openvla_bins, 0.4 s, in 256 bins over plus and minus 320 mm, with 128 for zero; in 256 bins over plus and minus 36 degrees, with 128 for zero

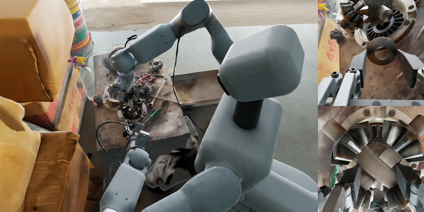R -152 -9 1123, 0 61 79, -92 -31 24, 44. L -143 101 1051, -21 -38 90, 86 36 35, 42. Camera 1016, 0 -61 -79

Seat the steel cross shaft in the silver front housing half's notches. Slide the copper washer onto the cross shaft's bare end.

128 128 128 128 128 128 0 138 123 125 178 118 115 88
